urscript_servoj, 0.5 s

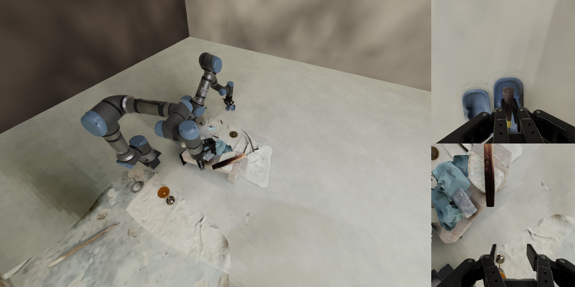R joints -77 -99 -75 -92 93 -37, 588 -283 510, 6 7 -100, 77 -64 0, 53. L joints -12 -125 -119 -26 90 154, 241 777 40, 0 -1 -100, -97 -23 0, 14. Camera 865 -590 1245, -31 52 -80, 86 51 0
servoj([-1.3373, -1.7275, -1.3175, -1.5979, 1.6222, -0.6443]) # right
rq_move(99) # right
servoj([-0.2157, -2.1830, -2.0686, -0.4613, 1.5698, 2.6856]) # left
rq_move(214) # left

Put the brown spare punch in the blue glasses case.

rq_move(101) # right
servoj([-0.2156, -2.2005, -2.0689, -0.4430, 1.5695, 2.6854]) # left
rq_move(255) # left
